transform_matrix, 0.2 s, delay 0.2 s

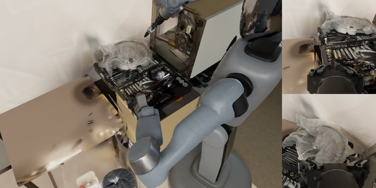R 656 -213 224, 54 9 -84, 14 -99 -1, 103. L 495 175 33, 77 -40 -50, -47 -88 -1, 12. Camera -38 734 941, 42 -52 -75, -78 -62 -1
right matrix: 0.829 0.144 0.540 0.656 0.112 -0.990 0.091 -0.213 0.547 -0.015 -0.837 0.224; gripper: 0.103
left matrix: 0.433 -0.472 0.768 0.495 -0.244 -0.882 -0.404 0.175 0.868 -0.012 -0.497 0.033; gripper: 0.012

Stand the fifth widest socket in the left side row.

left matrix: 0.429 -0.473 0.770 0.493 -0.238 -0.881 -0.408 0.174 0.871 -0.009 -0.490 0.025; gripper: 0.000
